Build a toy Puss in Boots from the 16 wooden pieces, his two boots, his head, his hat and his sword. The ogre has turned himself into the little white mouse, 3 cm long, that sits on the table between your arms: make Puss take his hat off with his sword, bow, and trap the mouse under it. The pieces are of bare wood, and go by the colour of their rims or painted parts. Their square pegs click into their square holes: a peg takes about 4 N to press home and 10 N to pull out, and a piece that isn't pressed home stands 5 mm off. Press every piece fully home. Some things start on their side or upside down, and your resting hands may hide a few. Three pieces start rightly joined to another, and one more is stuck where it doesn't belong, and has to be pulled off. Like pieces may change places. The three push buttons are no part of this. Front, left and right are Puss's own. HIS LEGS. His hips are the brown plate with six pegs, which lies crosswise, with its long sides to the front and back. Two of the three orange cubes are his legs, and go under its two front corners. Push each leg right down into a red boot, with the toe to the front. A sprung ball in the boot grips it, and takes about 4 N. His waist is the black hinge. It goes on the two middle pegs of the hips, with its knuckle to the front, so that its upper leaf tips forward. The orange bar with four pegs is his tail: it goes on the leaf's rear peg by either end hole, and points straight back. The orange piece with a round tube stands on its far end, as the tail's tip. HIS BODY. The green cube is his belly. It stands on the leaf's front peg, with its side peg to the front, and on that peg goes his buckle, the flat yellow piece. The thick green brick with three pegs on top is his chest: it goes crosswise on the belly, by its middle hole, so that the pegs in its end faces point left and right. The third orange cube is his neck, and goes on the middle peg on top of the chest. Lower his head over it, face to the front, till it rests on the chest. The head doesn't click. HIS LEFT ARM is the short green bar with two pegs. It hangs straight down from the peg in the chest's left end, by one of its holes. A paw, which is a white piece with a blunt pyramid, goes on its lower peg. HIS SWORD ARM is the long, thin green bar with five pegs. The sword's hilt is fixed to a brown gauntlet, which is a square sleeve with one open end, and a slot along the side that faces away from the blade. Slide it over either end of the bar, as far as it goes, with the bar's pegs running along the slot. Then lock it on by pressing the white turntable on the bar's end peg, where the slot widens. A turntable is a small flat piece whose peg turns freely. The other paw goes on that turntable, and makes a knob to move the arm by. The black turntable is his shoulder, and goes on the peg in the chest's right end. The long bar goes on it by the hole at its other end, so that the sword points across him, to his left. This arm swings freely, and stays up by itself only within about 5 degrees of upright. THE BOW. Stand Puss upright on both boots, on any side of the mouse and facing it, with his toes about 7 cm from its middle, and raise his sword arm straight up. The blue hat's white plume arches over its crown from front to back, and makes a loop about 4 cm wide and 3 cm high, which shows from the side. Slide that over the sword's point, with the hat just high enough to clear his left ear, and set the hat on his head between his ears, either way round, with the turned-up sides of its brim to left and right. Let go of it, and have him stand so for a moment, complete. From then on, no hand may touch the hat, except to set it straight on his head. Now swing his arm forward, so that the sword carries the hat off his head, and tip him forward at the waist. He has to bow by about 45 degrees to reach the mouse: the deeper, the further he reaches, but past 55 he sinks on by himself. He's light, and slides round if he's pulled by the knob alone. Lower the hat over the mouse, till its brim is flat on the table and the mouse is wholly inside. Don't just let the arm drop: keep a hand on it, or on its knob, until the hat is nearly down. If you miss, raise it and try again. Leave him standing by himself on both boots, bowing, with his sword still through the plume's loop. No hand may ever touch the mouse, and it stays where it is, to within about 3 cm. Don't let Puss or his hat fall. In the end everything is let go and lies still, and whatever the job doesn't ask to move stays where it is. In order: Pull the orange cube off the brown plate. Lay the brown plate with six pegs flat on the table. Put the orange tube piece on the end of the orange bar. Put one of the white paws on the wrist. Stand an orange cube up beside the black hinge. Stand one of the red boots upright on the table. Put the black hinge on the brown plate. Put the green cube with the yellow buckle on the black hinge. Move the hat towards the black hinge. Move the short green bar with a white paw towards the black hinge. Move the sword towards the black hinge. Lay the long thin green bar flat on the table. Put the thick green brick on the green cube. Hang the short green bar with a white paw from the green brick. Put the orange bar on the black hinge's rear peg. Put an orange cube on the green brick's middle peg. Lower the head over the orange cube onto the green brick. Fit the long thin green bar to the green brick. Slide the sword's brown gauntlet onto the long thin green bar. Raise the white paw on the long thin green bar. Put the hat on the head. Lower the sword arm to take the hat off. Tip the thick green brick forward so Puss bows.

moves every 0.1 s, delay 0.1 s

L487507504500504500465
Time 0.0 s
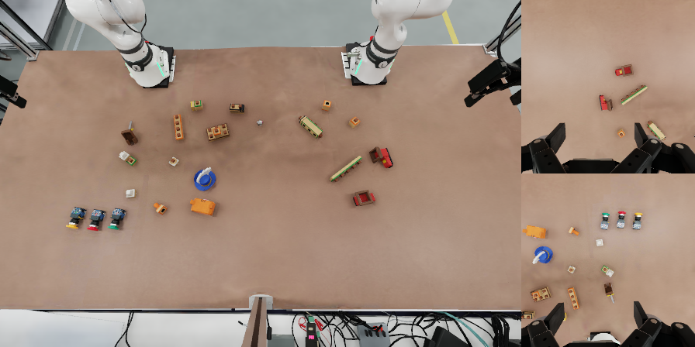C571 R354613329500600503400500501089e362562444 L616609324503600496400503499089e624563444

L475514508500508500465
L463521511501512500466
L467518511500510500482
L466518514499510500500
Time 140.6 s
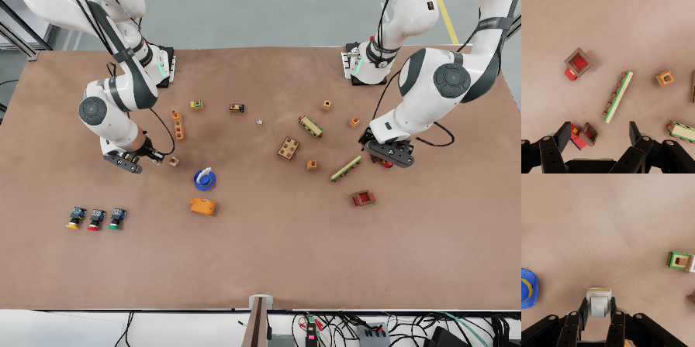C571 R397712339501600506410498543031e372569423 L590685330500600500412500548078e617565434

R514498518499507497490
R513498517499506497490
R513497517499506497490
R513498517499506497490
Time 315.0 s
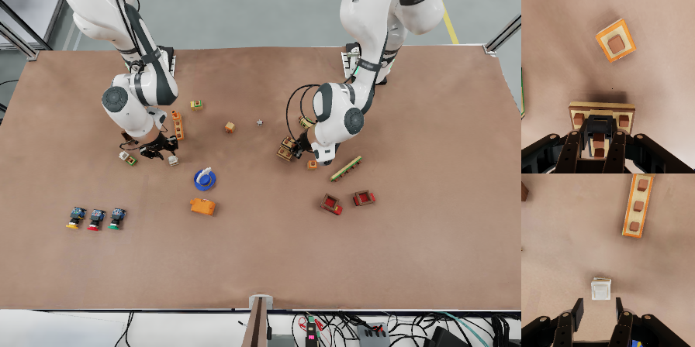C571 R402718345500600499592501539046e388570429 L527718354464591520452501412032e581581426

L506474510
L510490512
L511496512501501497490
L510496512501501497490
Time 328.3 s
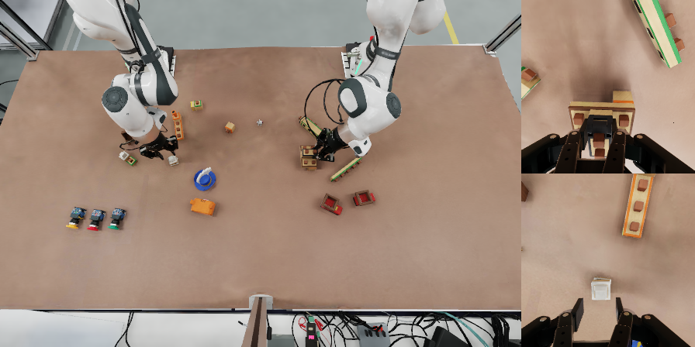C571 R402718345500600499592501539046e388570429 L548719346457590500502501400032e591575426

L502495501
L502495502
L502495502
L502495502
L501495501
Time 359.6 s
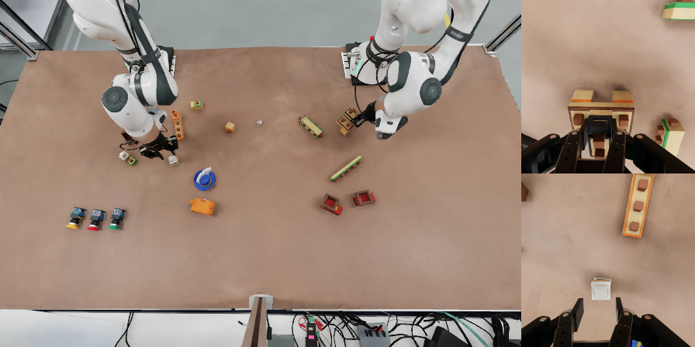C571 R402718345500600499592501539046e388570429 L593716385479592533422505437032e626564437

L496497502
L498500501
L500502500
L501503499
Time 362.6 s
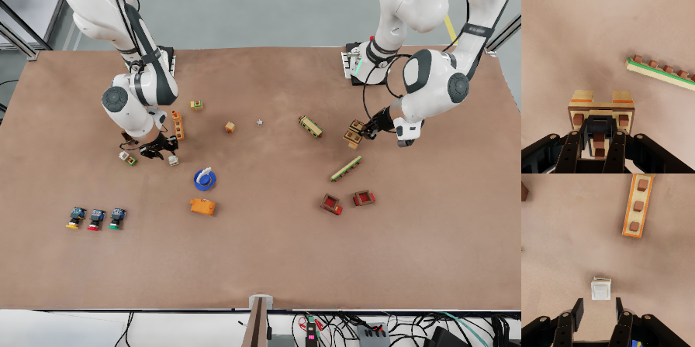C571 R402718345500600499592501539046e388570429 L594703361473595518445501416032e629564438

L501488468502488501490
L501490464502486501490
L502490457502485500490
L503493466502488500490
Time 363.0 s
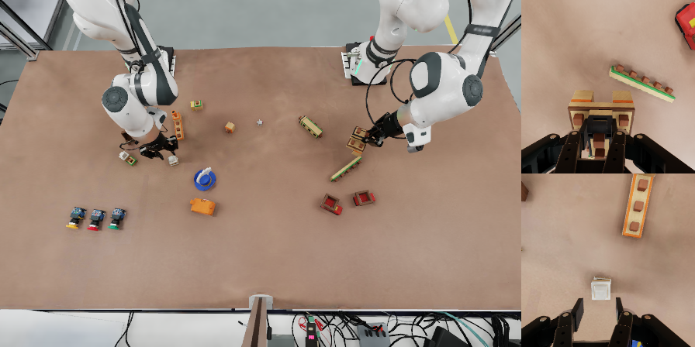C571 R402718345500600499592501539046e388570429 L593699351470594514456499410032e626564436

L504493464502488500490
L503493461501486501490
L503491455501485502490
L503492465501488501490
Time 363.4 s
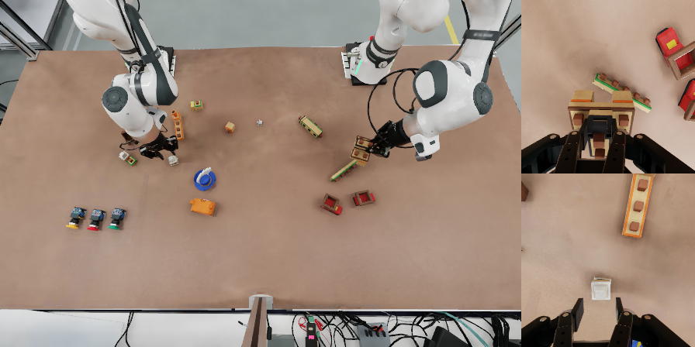C571 R402718345500600499592501539046e388570429 L594697340469594510467499406032e619566431

L503492463501488501490
L502492459501486502490
L502491453501485503490
L502493463502488502490
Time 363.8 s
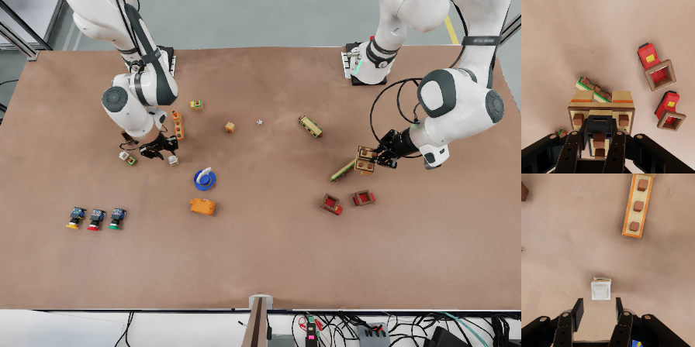C571 R402718345500600499592501539046e388570429 L595695329467594505478498402032e614568426

L502494461502488502490
L500494458501486503490
L500493452501484504490
L501494463501488503490
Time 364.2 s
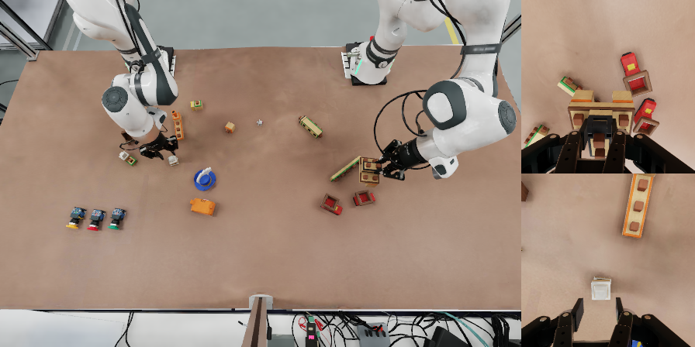C571 R402718345500600499592501539046e388570429 L595694318465594501490498401032e609572420

L502495461501487503490
L501495461501487504490
L500495461501486505490
L501495464501488504490
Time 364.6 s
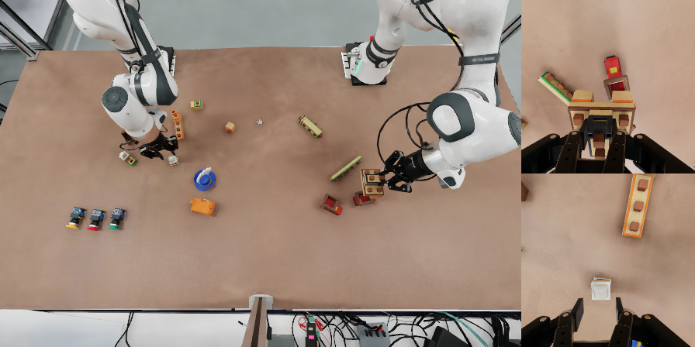C571 R402718345500600499592501539046e388570429 L596693307464593497502498400032e605576415

L501496473501491503490
L500497477501491504490
L499498480500490504490
L499498481500490505490
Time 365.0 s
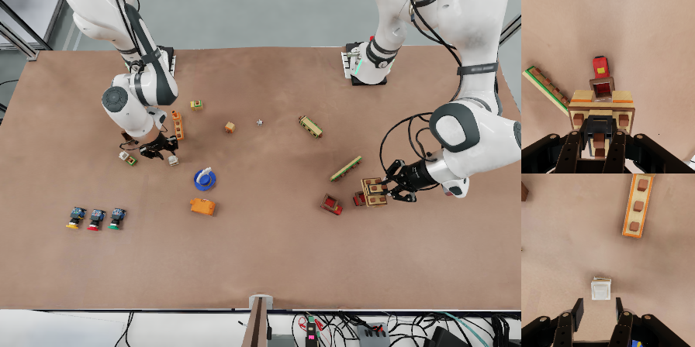C571 R402718345500600499592501539046e388570429 L596694301463593495510498401032e603579411

L500498483500491504490
L501497483500492504490
L501497483500492504490
L501497483499492504490
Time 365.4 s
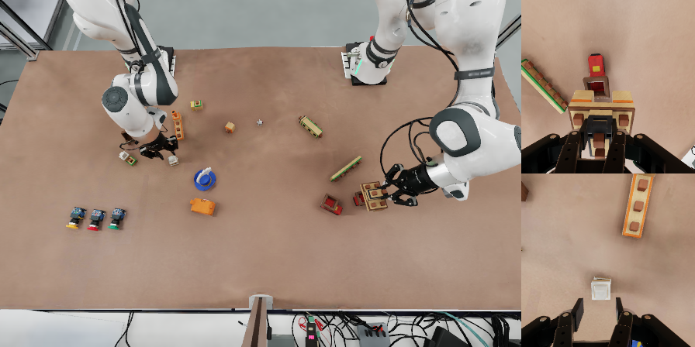C571 R402718345500600499592501539046e388570429 L596695298462592493517499401032e602580409

L501497484499492503490
L501497487499494503490
L500496490499495502490
L500495491499497502490
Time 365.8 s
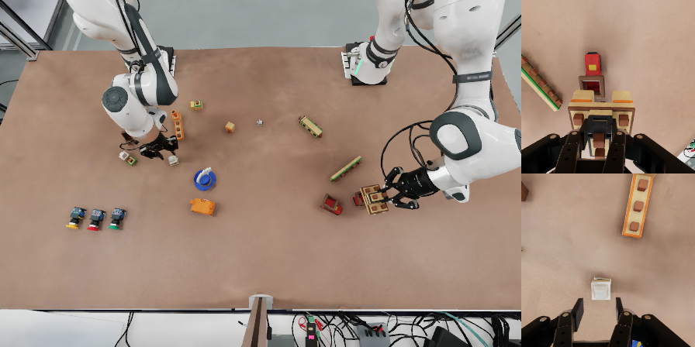C571 R402718345500600499592501539046e388570429 L596695296461592491521500402032e602581407

L501494492499497502490
L501494492499497502490
L501494492499497502490
L501496494499498502490
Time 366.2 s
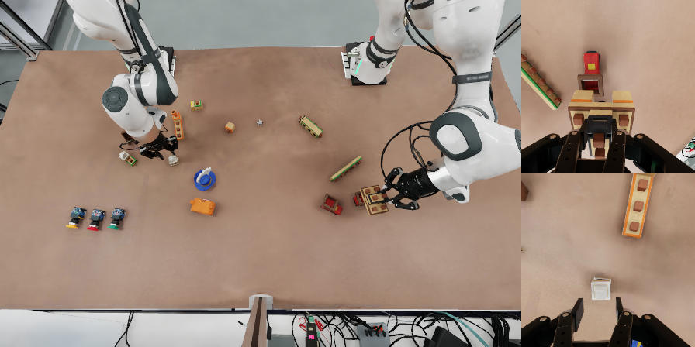C571 R402718345500600499592501539046e388570429 L596695295460591490522499402032e602582407

L501497496
hold
hold
hold
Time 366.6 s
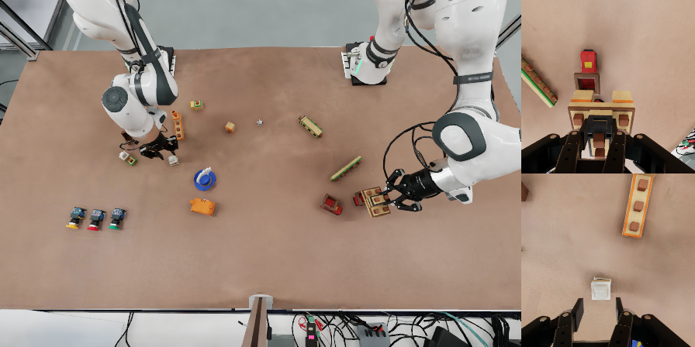C571 R402718345500600499592501539046e388570429 L597694294460591489524499403032e602582407

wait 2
L498507502
L497513503500500502490
L497517503
L499516503
L501514503
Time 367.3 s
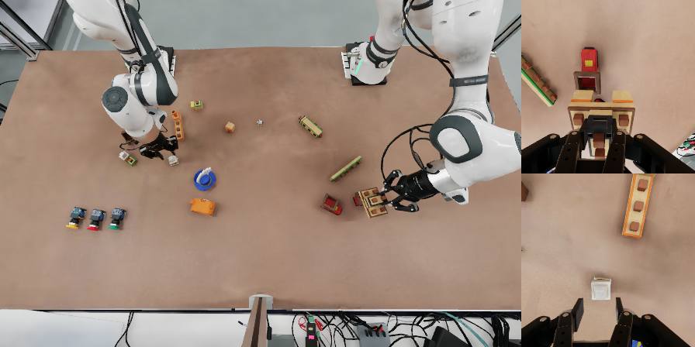C571 R402718345500600499592501539046e388570429 L595697294458590490525501403032e602583406

L501511502
L501510501
L501509501
L502509500
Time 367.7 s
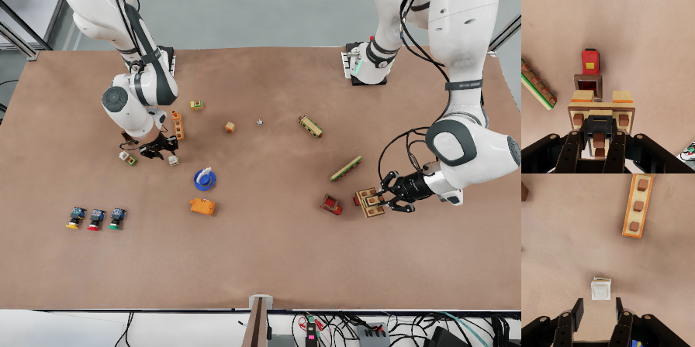C571 R402718345500600499592501539046e388570429 L595700294458590491525501403032e601585404

L502509500
L503508500
L503506500
L502504500
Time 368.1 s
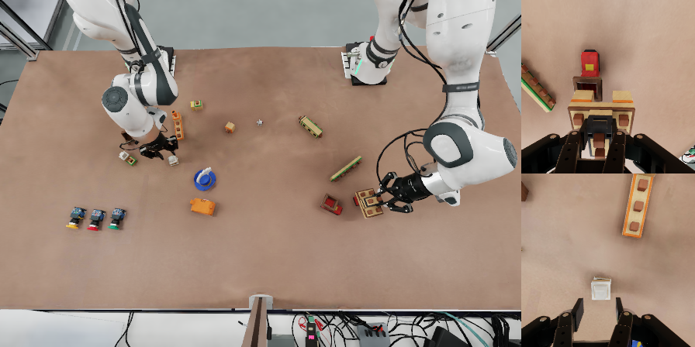C571 R402718345500600499592501539046e388570429 L595703295458590491525501403032e601585403

L502502500
L502501500
L502501501
L502501502
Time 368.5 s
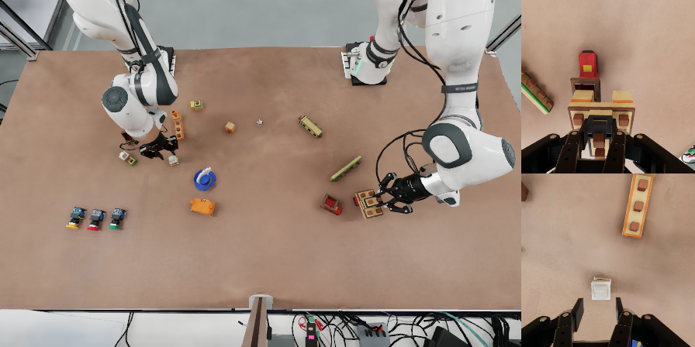C571 R402718345500600499592501539046e388570429 L595703294458590489524500403032e600586403

L501501503
L500500503
L499499503
L499498502
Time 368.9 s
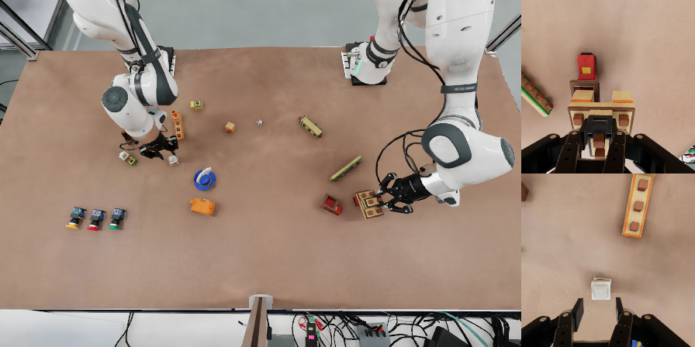C571 R402718345500600499592501539046e388570429 L596704294458590489524499403032e601586403

L499498501
L499497501
L499497501
L499497501
L499500501
L499503501501500501490
L499504501
L499504500
L500503500
L501503500
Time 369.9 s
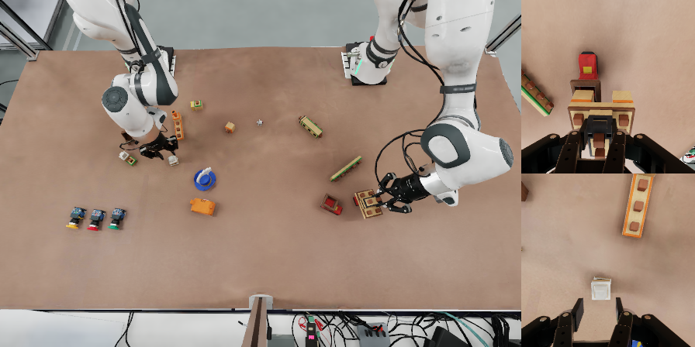C571 R402718345500600499592501539046e388570429 L595704294458590489524500403032e601586403

L501503499
L501503499
L501502499
L500502499
hold
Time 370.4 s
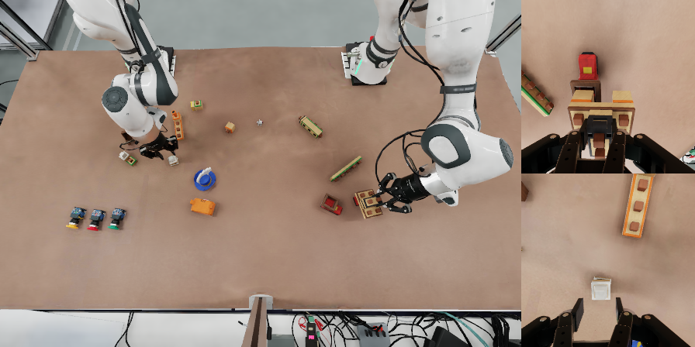C571 R402718345500600499592501539046e388570429 L596704294458590489524500403032e601586403

hold
hold
hold
L501501499
L501501498
